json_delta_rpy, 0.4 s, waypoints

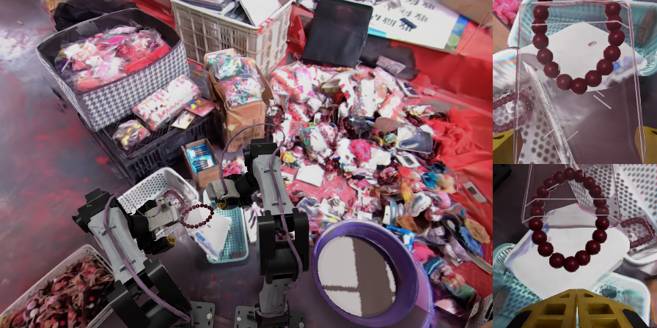R 273 39 180, -23 66 -72, 87 47 16, 0. L 196 179 167, 38 -51 -77, -88 -47 -13, 79. Camera -100 -50 936, 57 3 -82, 9 -100 2

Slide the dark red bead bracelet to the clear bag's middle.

{"right": {"position": {"x": -1.9, "y": -1.0, "z": 0.0}, "rotation": {"roll": -0.1, "pitch": 0.9, "yaw": -0.2}}, "left": {"position": {"x": 0.1, "y": -0.1, "z": 0.1}, "grip": 0.77}}
